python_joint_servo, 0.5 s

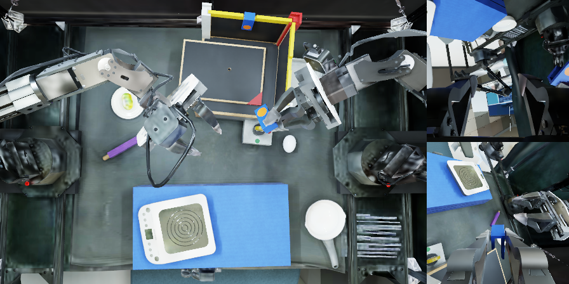R joints -43 -24 28 60 66 44, 70 -116 329, -34 79 -51, 36 61 71, 19. L joints 25 -1 6 -56 62 92, 40 5 312, -50 -68 -53, 70 -68 21, 50. Camera -4 5 848, 8 -2 -100, 0 -100 2
right.servo_j([-0.744, -0.420, 0.485, 1.043, 1.153, 0.772])
right.gripper.move(0.019)
left.servo_j([0.437, -0.023, 0.112, -0.980, 1.088, 1.609])
left.gripper.move(0.050)

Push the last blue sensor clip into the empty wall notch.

right.servo_j([-0.567, -0.283, 0.534, 1.320, 1.069, 0.387])
right.gripper.move(0.000)
left.servo_j([0.439, -0.028, 0.113, -0.981, 1.089, 1.612])
left.gripper.move(0.052)
